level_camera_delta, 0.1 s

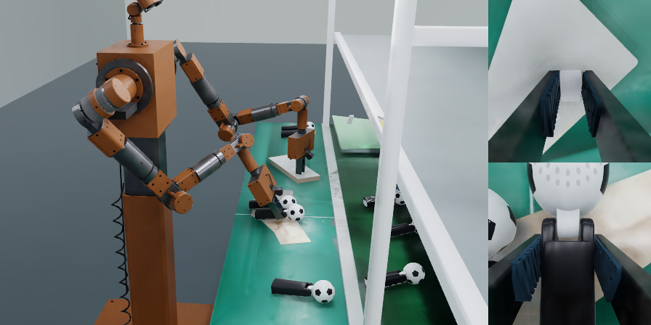R 121 843 1809, 50 86 -8, -17 1 -99, 38. L 230 839 2210, 0 100 -1, -51 -1 -86, 19. Camera 875, 0 34 94, 100 0 0

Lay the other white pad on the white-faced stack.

R501499499499500501462 L502498499500500500488
